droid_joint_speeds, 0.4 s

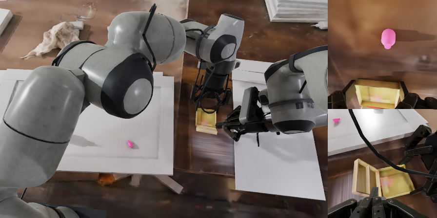R joints 27 10 -28 -153 81 134 -151, 389 -179 61, 13 65 -75, 98 -21 -2, 0. L joints -22 60 -22 -70 4 103 -42, 472 -139 8, -46 4 -88, 3 -100 -6, 75. Camera 2 11 865, 47 1 -88, 11 -99 4

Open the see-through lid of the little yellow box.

[-0.03, 0.00, -0.11, 0.04, -0.16, -0.06, 0.04, 1.00, 0.00, 0.00, 0.00, 0.00, 0.00, 0.00, 0.00, 0.27]
